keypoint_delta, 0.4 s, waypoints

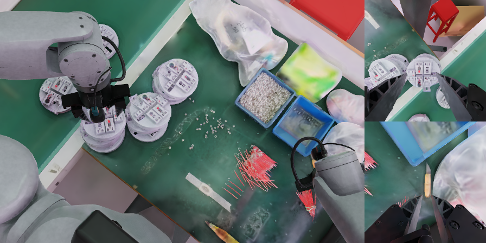R 350 937 40, 21 97 7, 93 -23 29, 18. L -186 838 180, -2 96 -30, -97 -9 -22, 60. Camera 965, 0 98 19, 100 0 0

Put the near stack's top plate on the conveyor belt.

R503506501505499503496501500 L500500500504500501496499499
